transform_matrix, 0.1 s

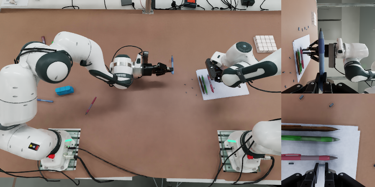R 415 -424 23, 0 0 -100, 99 17 0, 16. L 410 -126 143, -1 -100 0, 0 0 100, 10. Camera -38 56 1038, 32 0 -95, 0 -100 0
right matrix: -0.166 0.986 0.001 0.415 0.986 0.166 0.003 -0.424 0.002 0.001 -1.000 0.023; gripper: 0.016
left matrix: 1.000 -0.001 -0.010 0.410 -0.010 0.004 -1.000 -0.126 0.001 1.000 0.004 0.143; gripper: 0.010

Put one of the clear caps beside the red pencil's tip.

right matrix: -0.166 0.986 -0.002 0.413 0.986 0.166 0.002 -0.424 0.002 -0.002 -1.000 0.021; gripper: 0.000
left matrix: 1.000 0.000 -0.015 0.408 -0.015 0.001 -1.000 -0.123 0.000 1.000 0.001 0.145; gripper: 0.000
